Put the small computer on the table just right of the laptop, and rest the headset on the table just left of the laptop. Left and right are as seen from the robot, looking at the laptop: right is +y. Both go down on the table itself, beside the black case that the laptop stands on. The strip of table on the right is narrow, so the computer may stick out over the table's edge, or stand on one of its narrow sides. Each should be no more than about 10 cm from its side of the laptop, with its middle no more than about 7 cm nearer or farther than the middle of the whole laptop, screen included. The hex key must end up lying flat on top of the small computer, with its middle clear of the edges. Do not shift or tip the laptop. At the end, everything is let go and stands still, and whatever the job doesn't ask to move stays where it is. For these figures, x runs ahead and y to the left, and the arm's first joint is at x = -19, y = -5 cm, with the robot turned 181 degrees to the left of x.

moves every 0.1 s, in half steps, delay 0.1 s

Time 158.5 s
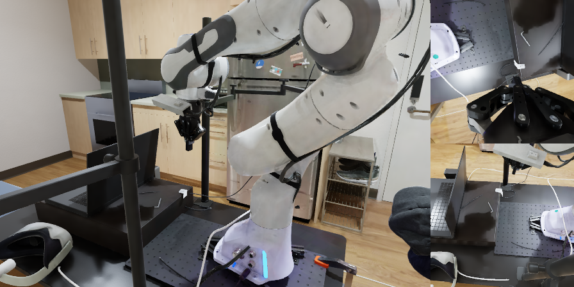C517 R478570463495599512426488567000e554483361

R503492507
R499494504
R499494502
R497494500
R497494500
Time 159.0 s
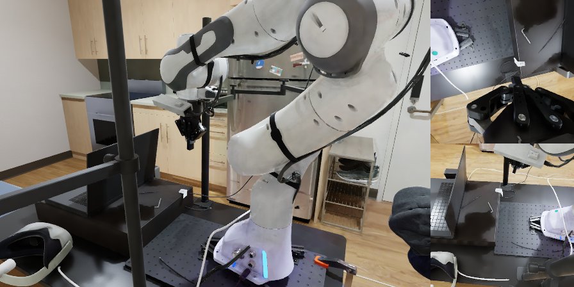C517 R479570463496599514426488566000e553483360

R497494500
R497494500
R497494500
R497494500
R497496500
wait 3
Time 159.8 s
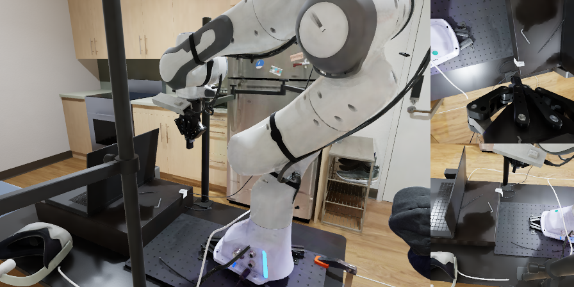C517 R479569463496599514426488566000e553483360

hold
R499504504e497494508
R498516516500496500500e491486519
R495532534503492500500e483474537
R494552555504488501500e474458560
R496576574504484501500e464446587
R502602583504480501500e455438613
R506624584504474501500e447436634
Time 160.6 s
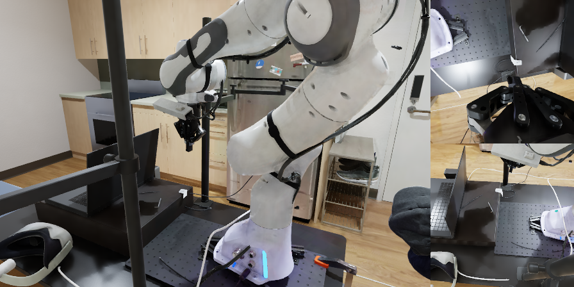C517 R478576471495599515421487560000e548477369

R508640580506472499500e441440653
R511650570506468499500e435448665
R514656555506466499500e430462674
R519658541506466499500e428476675
R523654526506466499500e429490673
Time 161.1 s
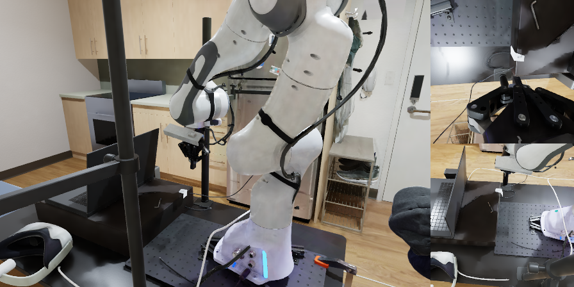C517 R480601484492598517412485544000e537469394

R525646510506466499500e432504665
R526634499504468501500e436516653
R524616488504470501500e444524635
R521596481503474502500e452526614
R515574476505478504500e462526586
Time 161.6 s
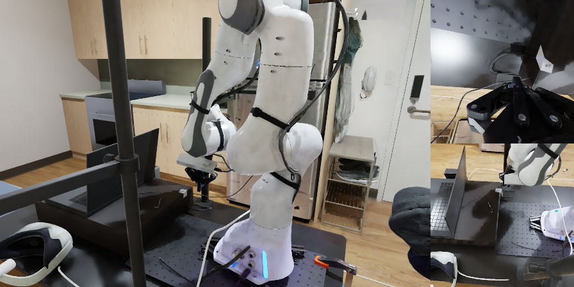C517 R485624486490598517405485528000e526470420

R510548480505484504500e473520557
R503526482503490502500e483512530
R499510484503494502500
R498500489503496502500
R499496492505496504500
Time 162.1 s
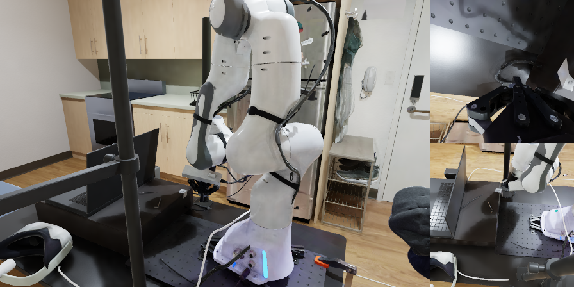C517 R487631485489598516404485523000e523473429

R499496492505496504500
R497496490505496504500
R498496489
R497496488
R497498488
R497498488
R497498488
R497498488
R497498488
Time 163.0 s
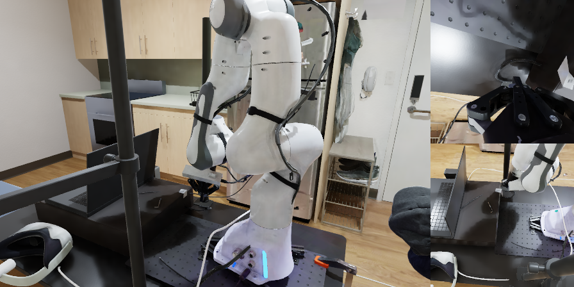C517 R487630485488598517404484522000e523473430

R498498486
R499498487
R501498491
R499496494
R500496497
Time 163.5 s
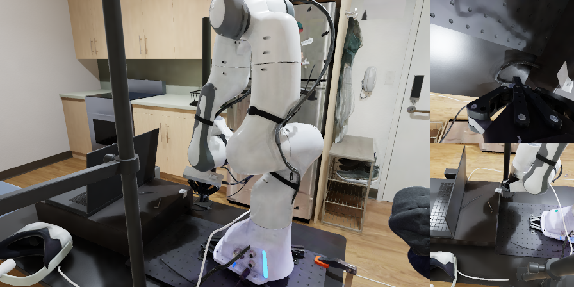C517 R487630484487598518404483520000e523473430

R500496497
R500496497
R500496497
R500496497
R500496497
R500496497
R500496497
R500496497
R498496499
R498504499
R498512499
R498512499
R500520500
R500526503
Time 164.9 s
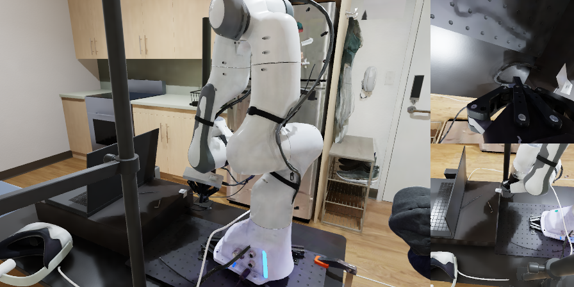C517 R486631483486597518403483520000e522473430

R500524503
R502528504
R501532506
R501526508
R499530509
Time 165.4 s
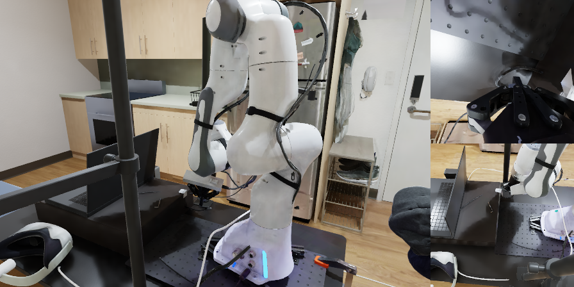C517 R486634482486597518404482521000e520475434

R499532512
R497530508
R496530502
R495524496
R494518491
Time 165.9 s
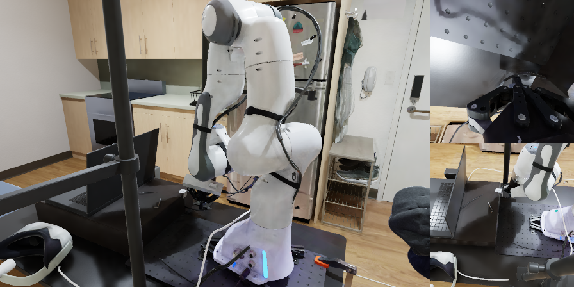C517 R486637480486597518404482521000e517477437

R495514489
R498510486
R503508490
R504508488
R503506485
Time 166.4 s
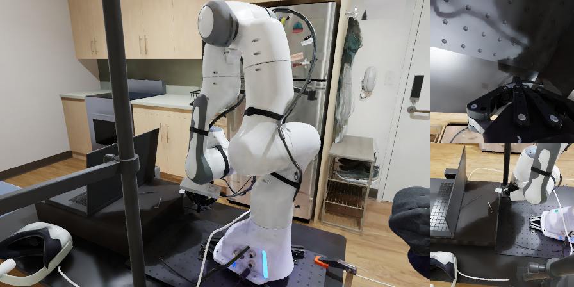C517 R484638477486597518404482520000e515478437

R504506488
R502506487
R502504487
R502504487
R501504486
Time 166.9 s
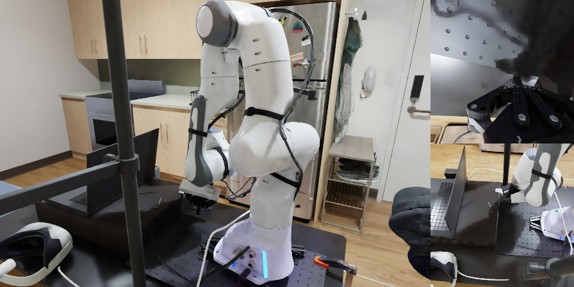C517 R484638474486597518404482520000e514478436

R501502486e497500500
R501502486e499500502
R500502490
R505502496
R508502503
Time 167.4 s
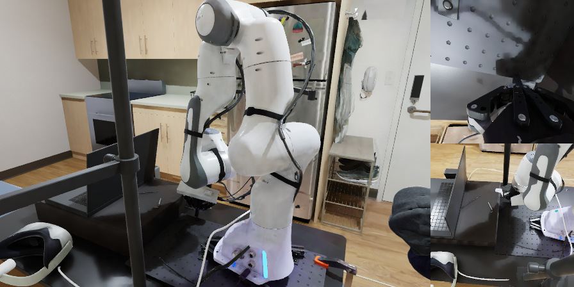C517 R483638471486597518404482521000e513478436

R509502504
R508502506
R506502505
R506502505
R506502505
R506502505
R506502505
R506502505
